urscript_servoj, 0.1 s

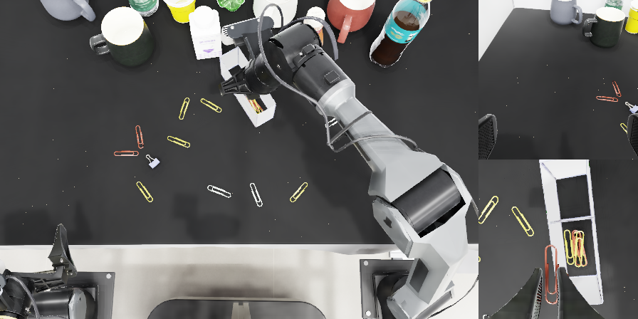R joints 33 115 -102 6 67 12, 377 -34 125, 17 25 -95, 36 -92 -17, 9. L joints 0 0 -29 2 63 -5, 108 314 202, 86 6 -51, 9 -100 3, 99. Camera 54 -5 893, 24 -1 -97, -3 -100 0
servoj([0.5707, 2.0100, -1.7737, 0.1065, 1.1745, 0.2061]) # right
rq_move(231) # right
servoj([0.0047, -0.0053, -0.5147, 0.0339, 1.0996, -0.0911]) # left
rq_move(0) # left

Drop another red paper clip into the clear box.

servoj([0.5334, 2.0229, -1.7518, 0.1325, 1.1612, 0.0886]) # right
rq_move(244) # right
